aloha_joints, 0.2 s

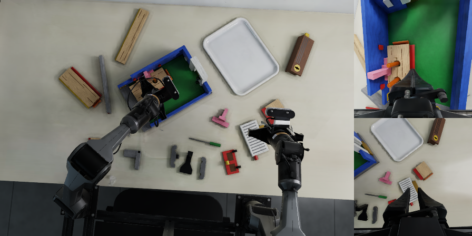R joints -4 74 -46 2 46 -4, 280 -318 155, 40 -1 -92, -2 -100 0, 20. L joints -36 119 -74 20 33 6, 390 69 39, 41 -3 -91, -78 -53 -33, 0. Camera 127 -26 1315, 14 1 -99, 7 -100 0
[-0.631, 2.070, -1.291, 0.352, 0.568, 0.105, 0.00, -0.076, 1.289, -0.811, 0.032, 0.804, -0.074, 0.20]

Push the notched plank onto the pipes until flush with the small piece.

[-0.616, 2.022, -1.202, 0.375, 0.523, 0.091, 0.00, -0.076, 1.289, -0.811, 0.032, 0.804, -0.074, 0.20]
